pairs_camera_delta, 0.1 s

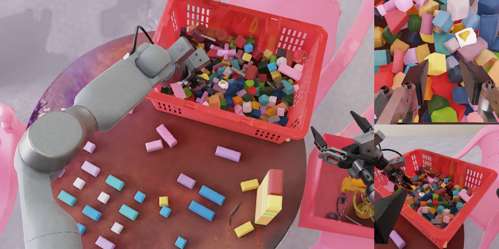R 320 -11 973, -37 -74 57, 93 -34 15, 98. L 51 -137 1290, 48 2 88, 54 78 -32, 39. Camera 1223, 0 -38 -93

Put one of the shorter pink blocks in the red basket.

L: position x=+0 y=+0 z=+0 grip=+1
